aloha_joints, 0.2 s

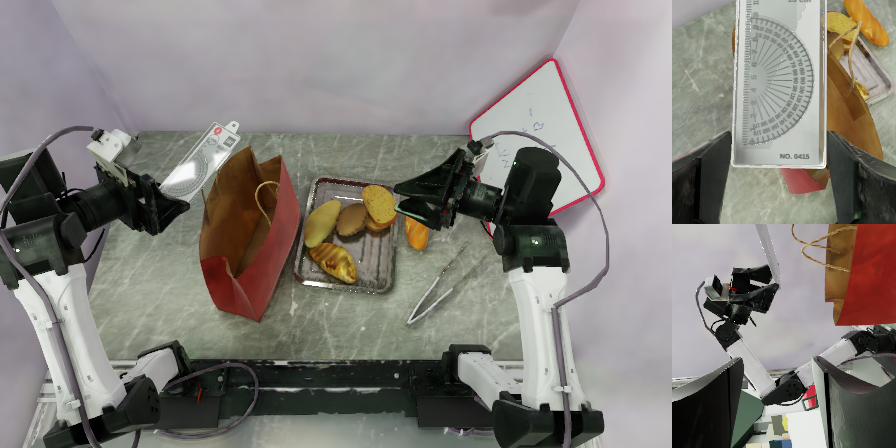R joints -1 59 74 -32 -63 70, 217 -140 422, 44 89 -12, 2 -15 -99, 47. L joints 19 62 93 -68 53 25, 234 258 394, 74 -58 -35, -59 -80 9, 68. Camera -166 -12 971, 51 -3 -86, -1 -100 3
[0.336, 1.080, 1.628, -1.188, 0.923, 0.439, 0.78, -0.013, 1.035, 1.291, -0.556, -1.103, 1.227, 0.54]

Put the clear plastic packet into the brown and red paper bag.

[0.165, 1.114, 1.754, -1.189, 0.836, 0.372, 0.71, 0.033, 1.018, 1.259, -0.406, -1.035, 1.394, 0.51]
